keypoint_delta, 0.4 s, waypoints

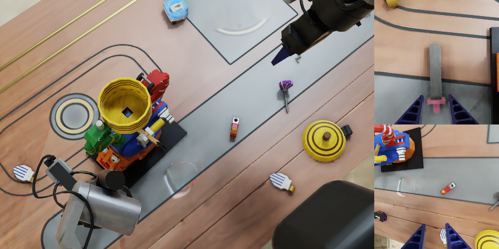R 182 927 475, -50 87 -7, 66 43 62, 24. L -231 1160 246, -32 90 30, 68 1 73, 30. Camera 1201, 0 94 34, 100 0 0

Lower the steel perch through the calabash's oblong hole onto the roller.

R500500500503502503497498497 L492525507498500495504500501
